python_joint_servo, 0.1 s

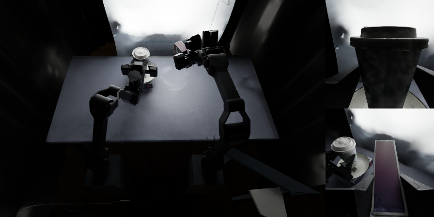R joints 7 92 87 -31 -18 -13, 458 -139 289, 73 40 -55, 48 -88 0, 27. L joints -23 124 60 68 -20 2, 537 81 162, 100 -7 7, -6 -100 -1, 73. Camera -182 -18 906, 49 -2 -87, -1 -100 2
right.servo_j([0.127, 1.612, 1.526, -0.534, -0.310, -0.219])
right.gripper.move(0.027)
left.servo_j([-0.407, 2.163, 1.053, 1.186, -0.341, 0.038])
left.gripper.move(0.073)

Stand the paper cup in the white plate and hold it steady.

right.gripper.move(0.017)
left.servo_j([-0.400, 2.162, 1.035, 1.221, -0.331, 0.028])
left.gripper.move(0.072)
